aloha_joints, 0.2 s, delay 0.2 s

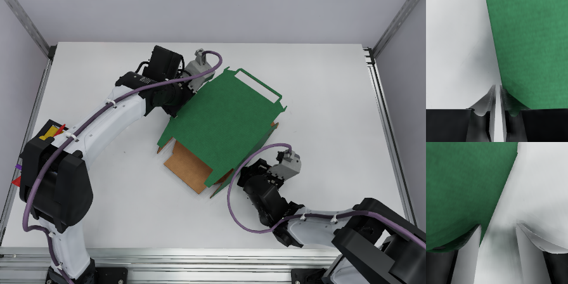R joints 46 93 22 33 37 58, 286 -119 29, 86 3 -50, -23 -86 -46, 48. L joints -26 117 97 -36 6 26, 453 91 114, 45 -35 -82, -76 -63 -15, 0. Camera 1 -7 860, 42 0 -91, 1 -100 0
[-0.451, 2.037, 1.697, -0.623, 0.108, 0.451, 0.00, 0.809, 1.631, 0.382, 0.576, 0.645, 1.004, 0.53]

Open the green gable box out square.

[-0.451, 2.037, 1.697, -0.623, 0.108, 0.451, 0.00, 0.813, 1.636, 0.377, 0.542, 0.655, 1.005, 0.56]
